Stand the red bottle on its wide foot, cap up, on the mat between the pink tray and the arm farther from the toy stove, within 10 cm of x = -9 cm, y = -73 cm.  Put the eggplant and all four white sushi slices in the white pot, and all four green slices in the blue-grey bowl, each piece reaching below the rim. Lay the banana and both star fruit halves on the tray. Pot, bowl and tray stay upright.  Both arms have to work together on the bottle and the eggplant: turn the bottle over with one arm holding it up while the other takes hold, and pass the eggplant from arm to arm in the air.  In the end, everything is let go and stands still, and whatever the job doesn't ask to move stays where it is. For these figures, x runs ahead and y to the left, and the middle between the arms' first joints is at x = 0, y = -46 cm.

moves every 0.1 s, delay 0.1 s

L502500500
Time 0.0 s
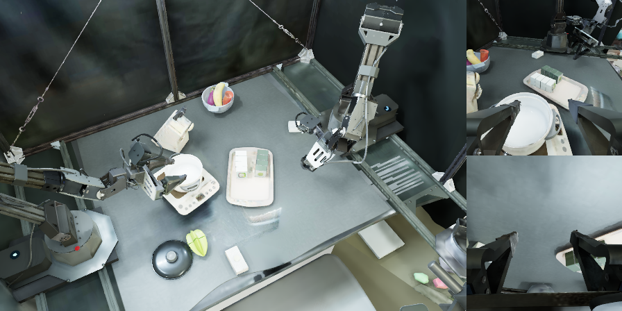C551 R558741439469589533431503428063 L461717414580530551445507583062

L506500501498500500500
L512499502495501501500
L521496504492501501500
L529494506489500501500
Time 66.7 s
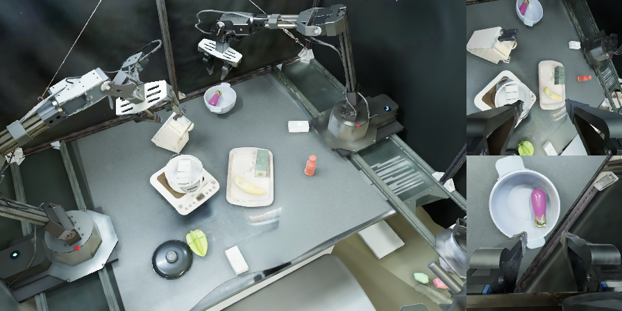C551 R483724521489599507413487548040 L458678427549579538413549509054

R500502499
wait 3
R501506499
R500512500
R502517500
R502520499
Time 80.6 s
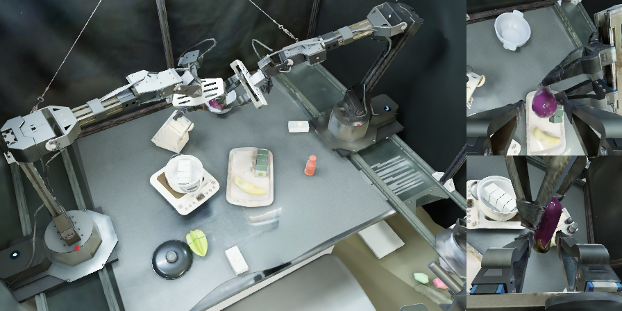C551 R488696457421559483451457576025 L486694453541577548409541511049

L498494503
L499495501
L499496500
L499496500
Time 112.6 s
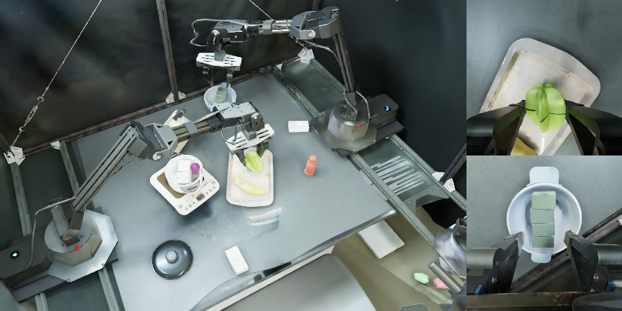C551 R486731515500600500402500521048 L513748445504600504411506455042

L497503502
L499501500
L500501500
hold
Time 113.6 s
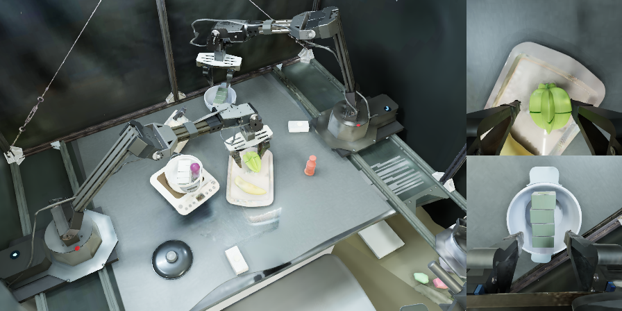C551 R486731515500600500402500521048 L511750445504600504410505456062

L501497501
L501497501
L499478499
L497458497
L487447492
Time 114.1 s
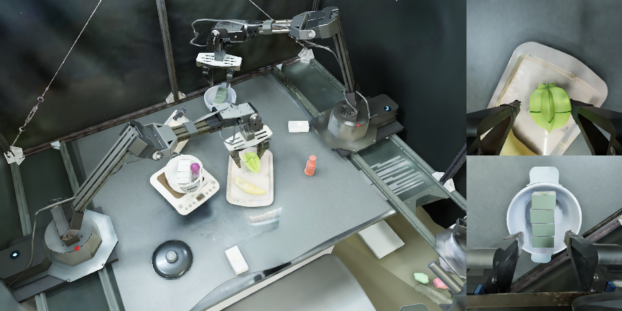C551 R486731515500600500402500521048 L510748445502600503410503456062

L479442486501500497500
L468451480
L462460476
L459465475
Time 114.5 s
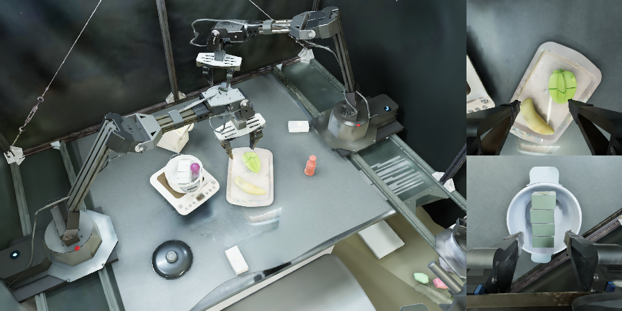C551 R486731515500600500402500521048 L503731440504600504410505456062

L458467474
L458468474
L458469474
L472481482
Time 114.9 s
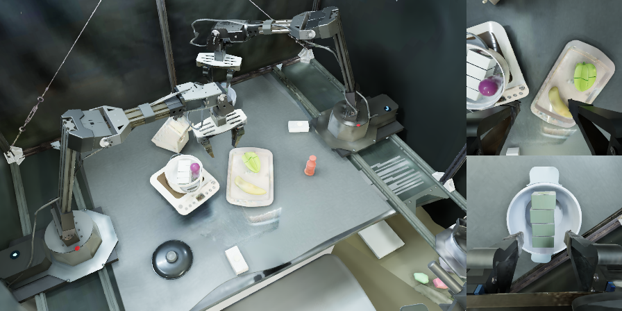C551 R486731515500600500402500521048 L489719432505600504411506456062

L487493491
L495501496
L497503497
L497502497
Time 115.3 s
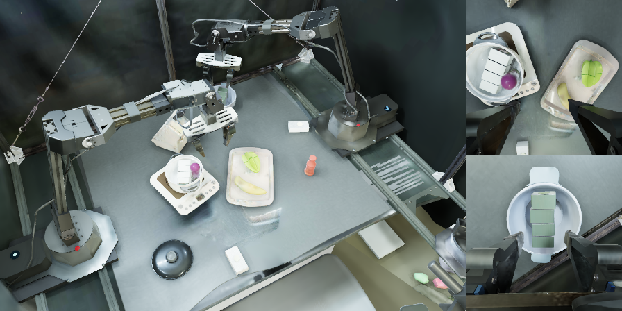C551 R486731515500600500402500521048 L484715430505600505411507456062

L498502497
L499501498
hold
hold
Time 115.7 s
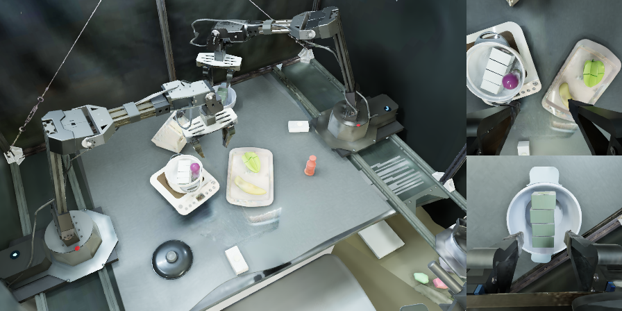C551 R486731515500600500402500521048 L484716429505600504410506456062

hold
hold
hold
hold
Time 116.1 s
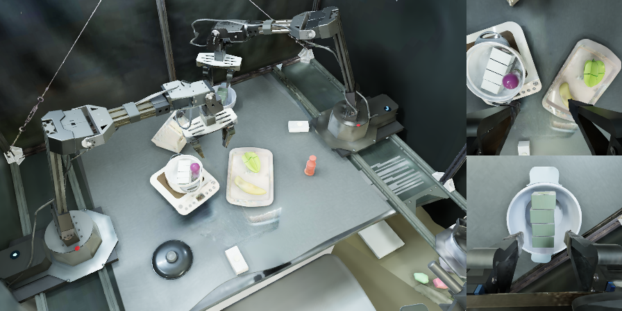C551 R486731515500600500402500521048 L484716429505600504410506456062

hold
hold
hold
hold
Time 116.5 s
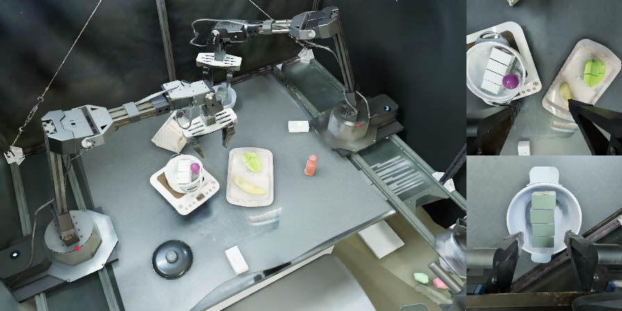C551 R486731515500600500402500521048 L484716429505600504410506456062

hold
hold
hold
hold
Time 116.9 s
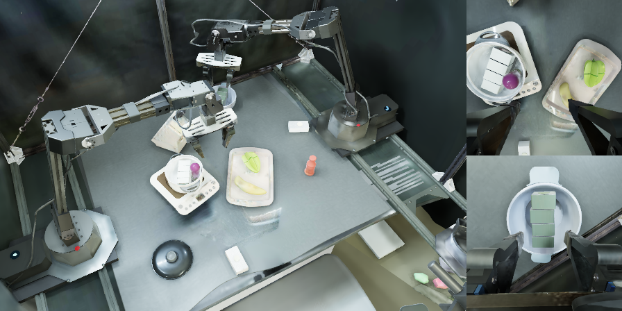C551 R486731515500600500402500521048 L484716429505600504410506456062

done
